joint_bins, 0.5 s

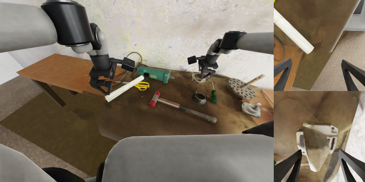R joints 42 136 65 -104 39 34 -70, 550 -334 48, 10 -4 -99, 97 -22 10, 67. L joints -87 80 -69 -142 11 52 -78, 356 179 153, 3 0 -100, -100 1 -3, 89. Torso joints 200. Base. Camera 62 61 411, 70 2 -72, -1 -100 -3

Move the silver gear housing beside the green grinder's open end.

126 133 116 127 137 124 140 194 128 128 128 128 128 128 128 253 128 128 128 128
